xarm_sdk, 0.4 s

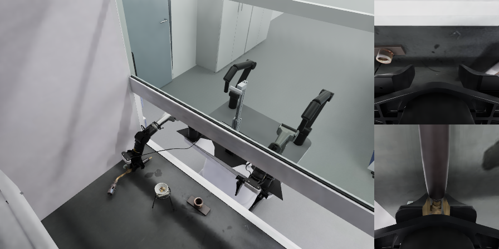R 534 -305 34, 45 -3 -89, 10 99 2, 20. L 307 312 153, 58 2 -81, -4 100 0, 83. Camera 889 480 1155, -53 -50 -69, -69 73 0
right.set_servo_cartesian([534.5, -304.9, 33.7, 178.7, 26.6, 173.4])
right.set_gripper_position(202)
left.set_servo_cartesian([307.0, 312.2, 152.8, 180.0, 35.7, -177.6])
left.set_gripper_position(822)

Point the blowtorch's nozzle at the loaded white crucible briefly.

right.set_servo_cartesian([523.4, -309.6, 17.3, 180.1, 23.6, 174.0])
right.set_gripper_position(5)
left.set_servo_cartesian([307.0, 312.1, 152.8, 180.0, 35.7, -177.6])
left.set_gripper_position(824)
